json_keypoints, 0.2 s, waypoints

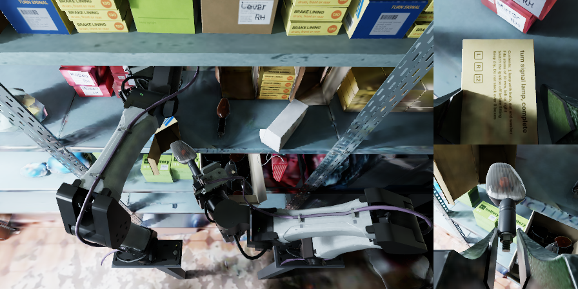R 166 86 45, 87 49 -7, 49 -87 1, 23. L 375 240 88, 67 50 -55, 59 -80 -1, 85. Camera -119 41 679, 52 -1 -85, 0 -100 1
{"right": {"points": [61.9, 27.2, 53.5, 155.5, 104.8, 44.7, 176.5, 67.8, 45.1]}, "left": {"points": [295.3, 179.5, 153.9, 406.6, 197.4, 87.0, 343.9, 282.1, 88.4]}}

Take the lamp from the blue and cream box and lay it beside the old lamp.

{"right": {"points": [74.6, 46.1, 61.3, 188.9, 83.0, 52.7, 193.5, 63.6, 52.9]}, "left": {"points": [291.5, 181.7, 158.0, 404.9, 199.7, 94.2, 341.2, 285.6, 94.9]}}
